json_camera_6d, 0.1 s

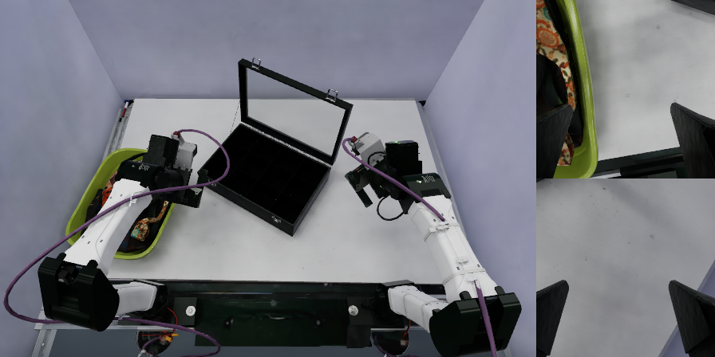R 288 9 876, -9 -16 98, 81 -59 -2, 93. L -238 51 908, 10 8 99, 97 22 -12, 93. Camera 945, -1 -52 -85
{"right": {"position": [0.288, 0.009, 0.876], "rotation": [-0.579, -0.793, -0.187, 0.810, -0.586, -0.022], "gripper": 0.093}, "left": {"position": [-0.238, 0.051, 0.908], "rotation": [0.232, -0.971, 0.052, 0.967, 0.225, -0.119], "gripper": 0.093}}

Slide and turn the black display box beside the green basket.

{"right": {"position": [0.259, 0.003, 0.892], "rotation": [-0.793, -0.560, -0.242, 0.579, -0.816, -0.010], "gripper": 0.093}, "left": {"position": [-0.218, 0.034, 0.912], "rotation": [-0.026, -0.995, 0.092, 1.000, -0.027, -0.013], "gripper": 0.093}}
